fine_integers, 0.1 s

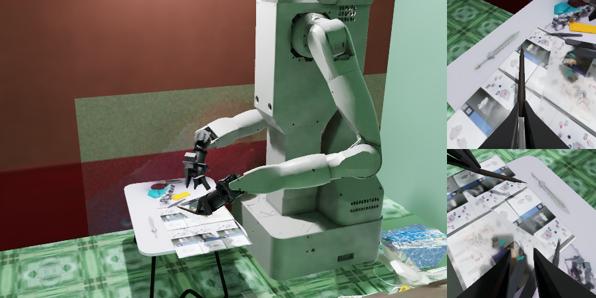R 420 -53 103, 42 56 -71, 80 -59 1, 29. L 447 148 90, 44 -60 -68, -82 -58 -2, 7. Camera 894 1714 926, -31 -89 -34, -94 33 0
41975,-5335,10302,-23443,-11882,-9729,2943,44740,14751,8980,22944,-12003,10233,727

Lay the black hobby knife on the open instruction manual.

39255,-7582,9006,-24828,-9880,-10112,3040,43027,14753,8156,24063,-10184,10639,112
